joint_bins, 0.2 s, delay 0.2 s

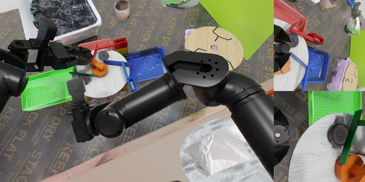R joints -87 -3 112 -91 -143 -16 -72, 477 100 18, 53 -4 -85, -7 -100 0, 41. L joints -82 30 -85 -57 53 15 -53, 636 46 136, 17 -80 -57, -98 -21 0, 21. Camera 169 21 705, 41 -15 -90, -34 -94 0

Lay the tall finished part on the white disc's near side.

126 126 125 121 128 126 122 0 128 128 128 128 128 128 128 0
